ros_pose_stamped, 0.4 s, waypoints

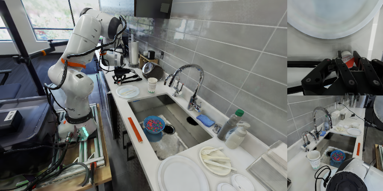R 326 497 197, 0 1 -100, -100 0 0, 33. Camera 110 -593 801, 34 75 -56, 93 -38 6
pose: {position: {x: 0.3255, y: 0.4969, z: 0.1965}, orientation: {x: -0.708, y: 0.706, z: 0.004, w: 0.002}}
gripper: {position: 0.0334}

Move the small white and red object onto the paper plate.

pose: {position: {x: 0.3240, y: 0.4968, z: 0.2200}, orientation: {x: -0.706, y: 0.708, z: 0.003, w: 0.001}}
gripper: {position: 0.0336}
